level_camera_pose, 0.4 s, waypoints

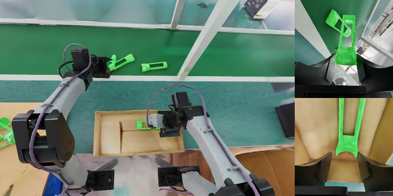R 157 652 94, -33 95 -3, -7 1 100, 66. L -154 593 403, 22 65 72, -5 -73 68, 52. Camera 701, 7 93 35, 100 -8 0
R539663273467595497493501600066 L462648351522565572495427568052

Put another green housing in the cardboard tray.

R539636284470595512517493598010 L463628339534572561526431567011
